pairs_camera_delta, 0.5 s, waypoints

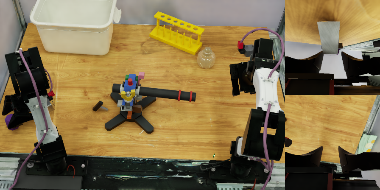R 349 -16 1375, -8 10 99, 99 -11 9, 55. L -480 85 1436, -43 74 51, 49 67 -56, 66. Camera 1199, 0 -64 -77

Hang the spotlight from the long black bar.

R: position x=+0 y=+0 z=+0 rotation rx=-0.1 ry=-0.1 rz=+0.0 grip=+1 | L: position x=+1 y=-1 z=+1 rotation rx=+0.4 ry=-0.1 rz=+0.1 grip=-53
